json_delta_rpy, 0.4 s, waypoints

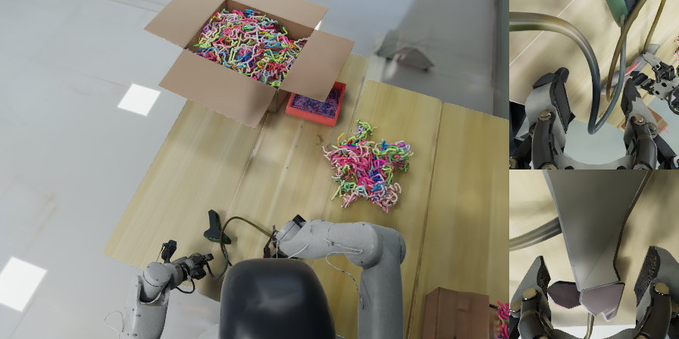R 397 -91 33, 11 7 -99, -65 -75 -12, 90. L 331 185 109, 41 -52 -75, 55 -52 66, 51. Camera 72 23 1318, 46 0 -89, 2 -100 1

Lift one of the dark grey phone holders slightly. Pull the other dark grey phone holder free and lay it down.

{"right": {"position": {"x": -0.3, "y": 1.2, "z": -7.0}, "rotation": {"roll": 0.1, "pitch": 0.2, "yaw": 0.0}}, "left": {"position": {"x": 2.7, "y": -2.7, "z": -4.2}}}
